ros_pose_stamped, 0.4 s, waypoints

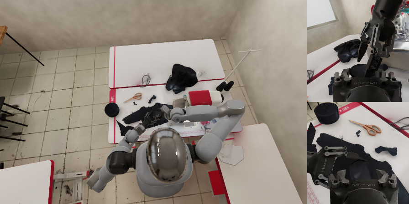R 358 1 128, 38 44 -82, 77 -64 1, 80. L 361 -3 118, 67 -68 -29, -74 -62 -26, 65. Camera -26 36 1285, 39 -2 -92, -9 -100 -2
right_pose: {position: {x: 0.3575, y: 0.0007, z: 0.1280}, orientation: {x: -0.862, y: -0.405, z: -0.277, w: 0.125}}
right_gripper: {position: 0.0797}
left_pose: {position: {x: 0.3611, y: -0.0031, z: 0.1175}, orientation: {x: 0.690, y: -0.408, z: 0.577, w: 0.155}}
left_gripper: {position: 0.0652}

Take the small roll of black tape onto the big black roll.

right_pose: {position: {x: 0.3503, y: -0.0228, z: 0.1417}, orientation: {x: -0.862, y: -0.404, z: -0.279, w: 0.128}}
right_gripper: {position: 0.0800}
left_pose: {position: {x: 0.3499, y: 0.0150, z: 0.1116}, orientation: {x: 0.693, y: -0.411, z: 0.571, w: 0.158}}
left_gripper: {position: 0.0487}
